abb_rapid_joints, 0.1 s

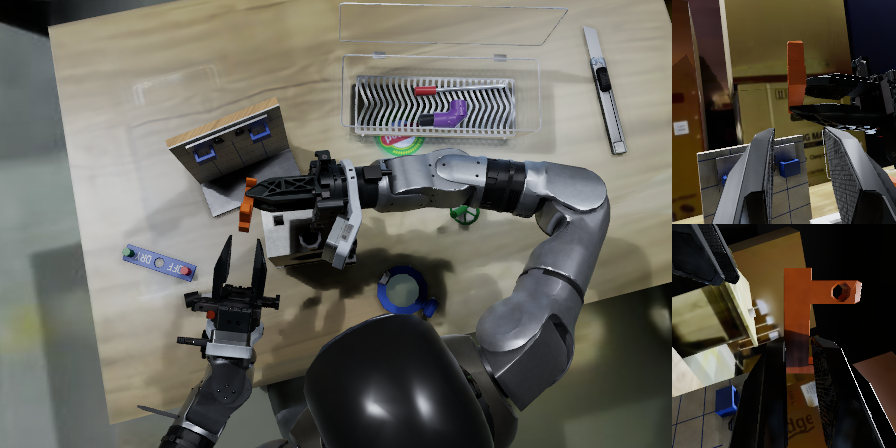R joints -49 -59 50 -19 -7 -19 -8, 273 28 229, 34 92 17, 19 -25 95, 12. L joints -8 58 -46 -24 -16 -46 27, 232 65 206, 69 -53 49, -55 -83 -11, 26. Camera 100 19 931, 15 -8 -99, -46 -89 0
T_ROB_R: MoveAbsJ [-49.0,-59.3,49.6,-19.1,-7.1,-18.9,-8.1], vmax, fine, tool0;
T_ROB_R: g_MoveTo 12.5;
T_ROB_L: MoveAbsJ [-8.4,57.7,-46.3,-23.7,-15.5,-46.0,26.6], vmax, fine, tool0;
T_ROB_L: g_MoveTo 26.0;

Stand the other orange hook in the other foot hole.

T_ROB_R: g_MoveTo 0.0;
T_ROB_L: MoveAbsJ [-12.9,56.2,-46.8,-23.9,-18.2,-43.3,25.3], vmax, fine, tool0;
T_ROB_L: g_MoveTo 25.0;
